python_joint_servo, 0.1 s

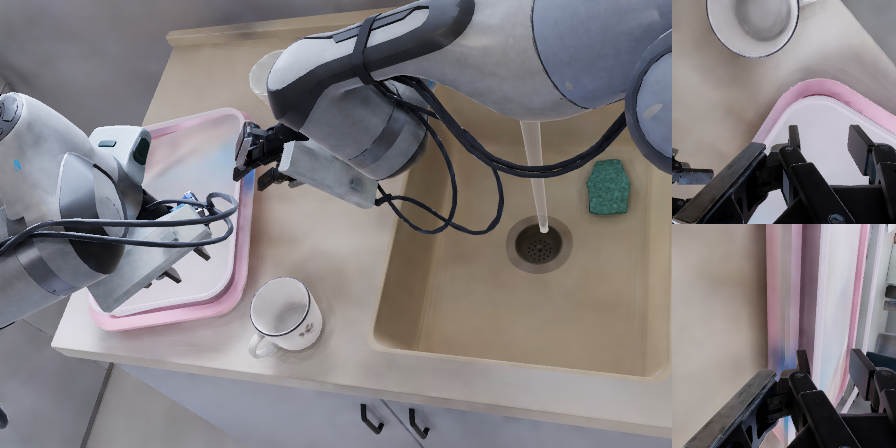R joints 4 64 46 -80 39 165 -11, 649 255 88, 14 83 -53, 6 53 85, 37. L joints -7 1 12 -139 -4 147 -15, 509 335 138, 10 -3 -99, -38 92 -7, 42. Camera 7 -13 856, 55 17 -81, -16 -94 -31
right.servo_j([0.075, 1.121, 0.794, -1.402, 0.683, 2.872, -0.197])
right.gripper.move(0.037)
left.servo_j([-0.129, 0.019, 0.201, -2.434, -0.078, 2.561, -0.255])
left.gripper.move(0.042)

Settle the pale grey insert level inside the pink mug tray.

right.servo_j([-0.016, 1.224, 0.949, -1.416, 0.734, 2.940, -0.360])
right.gripper.move(0.039)
left.servo_j([-0.089, 0.179, 0.223, -2.211, -0.200, 2.404, -0.319])
